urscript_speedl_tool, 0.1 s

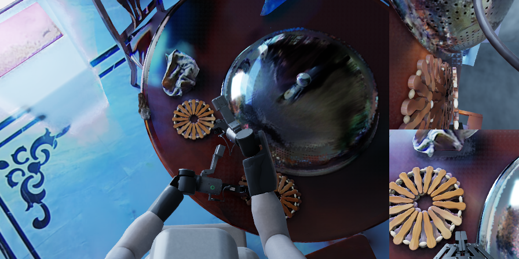R 83 1230 485, -30 77 56, 88 0 47, 0. L 214 1223 203, 97 21 -14, 21 -98 -3, 6. Camera 1272, -1 94 35, 100 1 0

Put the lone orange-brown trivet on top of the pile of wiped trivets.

speedl(in_tool([-0.006, 0.008, -0.002, 0.00, 0.00, 0.00]), a=5) # right
rq_move(255) # right
speedl(in_tool([0.002, 0.013, 0.002, 0.10, 0.01, 0.02]), a=5) # left
rq_move(179) # left
